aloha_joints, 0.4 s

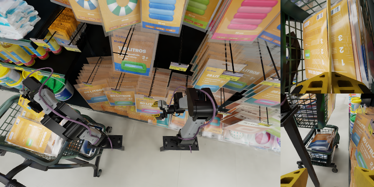R joints 1 107 27 -10 -76 -87, 195 -68 877, -1 97 -25, 100 0 -5, 58. L joints 53 92 69 -37 -35 -1, 155 591 1012, -21 67 -71, 83 -26 -49, 2. Camera -78 4 1736, 42 2 -91, 2 -100 -1
[0.921, 1.601, 1.198, -0.644, -0.611, -0.015, 0.02, 0.013, 1.864, 0.465, -0.173, -1.320, -1.521, 0.61]

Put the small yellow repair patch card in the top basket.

[1.043, 1.875, 1.451, -1.020, -0.767, -0.126, 0.00, 0.013, 1.864, 0.465, -0.173, -1.320, -1.521, 0.62]
